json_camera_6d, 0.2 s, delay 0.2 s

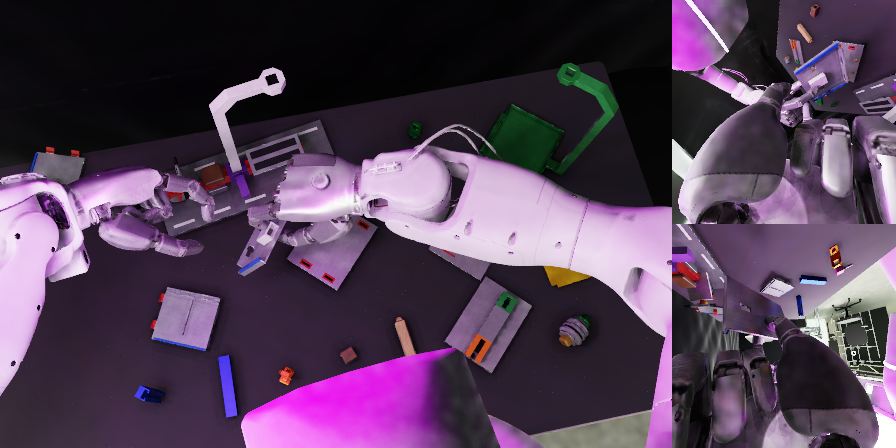R -88 10 908, -51 35 79, 79 56 26, 14, tips -45 -82 197, -44 -104 196, -28 -77 98, -6 -78 91, 12 -85 82. L -171 9 836, 70 49 51, 18 -82 54, 35, tips -48 75 197, -47 118 197, -26 79 99, -6 81 93, 13 87 83. Camera 1059, 0 -30 -96
{"right": {"position": [-0.088, 0.010, 0.908], "rotation": [0.357, -0.749, 0.558, 0.785, 0.564, 0.256], "gripper": 0.014, "thumb": [-0.045, -0.082, 0.197], "index": [-0.044, -0.104, 0.196], "middle": [-0.028, -0.077, 0.098], "ring": [-0.006, -0.078, 0.091], "little": [0.012, -0.085, 0.082]}, "left": {"position": [-0.171, 0.009, 0.836], "rotation": [-0.688, 0.283, 0.668, 0.183, -0.823, 0.538], "gripper": 0.035, "thumb": [-0.048, 0.075, 0.197], "index": [-0.047, 0.118, 0.197], "middle": [-0.026, 0.079, 0.099], "ring": [-0.006, 0.081, 0.093], "little": [0.013, 0.087, 0.083]}}

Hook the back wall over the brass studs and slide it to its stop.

{"right": {"position": [-0.047, -0.007, 0.986], "rotation": [0.553, -0.730, 0.401, 0.817, 0.569, -0.092], "gripper": 0.000, "thumb": [-0.045, -0.082, 0.197], "index": [-0.044, -0.104, 0.196], "middle": [-0.028, -0.077, 0.098], "ring": [-0.006, -0.078, 0.091], "little": [0.012, -0.085, 0.082]}, "left": {"position": [-0.172, 0.009, 0.836], "rotation": [-0.684, 0.283, 0.672, 0.184, -0.824, 0.535], "gripper": 0.037, "thumb": [-0.048, 0.076, 0.197], "index": [-0.047, 0.117, 0.196], "middle": [-0.026, 0.079, 0.099], "ring": [-0.006, 0.081, 0.093], "little": [0.013, 0.087, 0.083]}}
